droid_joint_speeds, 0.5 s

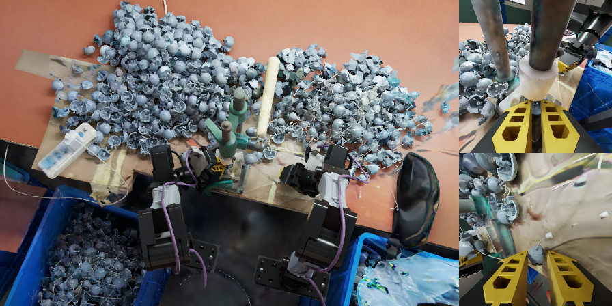R joints -6 95 45 -35 -39 5, 273 -87 31, 14 61 -78, -11 -77 -62, 23. L joints 24 76 16 5 69 44, 251 104 82, 57 -77 -29, -76 -63 16, 8. Camera -111 -4 1378, 30 7 -95, 24 -97 0

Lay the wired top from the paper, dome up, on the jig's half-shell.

[0.00, 0.00, 0.00, 0.00, 0.00, 0.00, 0.81, 0.01, 0.01, 0.00, -0.01, 0.01, 0.00, 0.84]
